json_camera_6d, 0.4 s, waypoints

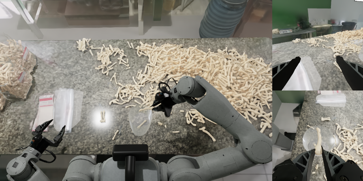R 83 87 957, -55 39 73, -6 -90 44, 17. L -415 176 1002, 39 -68 61, 91 37 -17, 82. Camera 1195, -2 -44 -90
{"right": {"position": [0.083, 0.087, 0.957], "rotation": [-0.830, -0.198, -0.521, -0.060, -0.897, 0.437], "gripper": 0.017}, "left": {"position": [-0.415, 0.176, 1.002], "rotation": [0.109, -0.628, -0.770, 0.913, 0.370, -0.172], "gripper": 0.082}}

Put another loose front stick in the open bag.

{"right": {"position": [0.072, 0.087, 0.957], "rotation": [-0.834, -0.175, -0.524, -0.087, -0.895, 0.437], "gripper": 0.015}, "left": {"position": [-0.415, 0.176, 1.002], "rotation": [0.109, -0.628, -0.770, 0.913, 0.370, -0.172], "gripper": 0.082}}
